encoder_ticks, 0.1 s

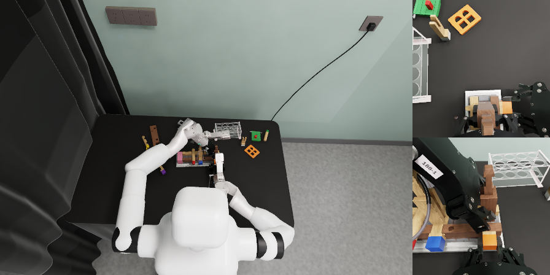R joints 20 30 -58 -107 56 19 -57, 482 -81 59, 86 8 -50, 9 -100 0, 22. L joints -78 7 89 -49 -34 33 -53, 533 -73 96, 5 -50 -87, -100 -9 0, 23. Camera -137 -11 1309, 53 0 -85, 3 -100 3
2276,2392,1389,835,2683,2264,1403,22,1162,2127,3061,1492,1658,2419,1441,23

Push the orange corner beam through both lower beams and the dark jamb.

2276,2392,1389,835,2684,2264,1403,22,1162,2127,3061,1492,1658,2419,1441,38
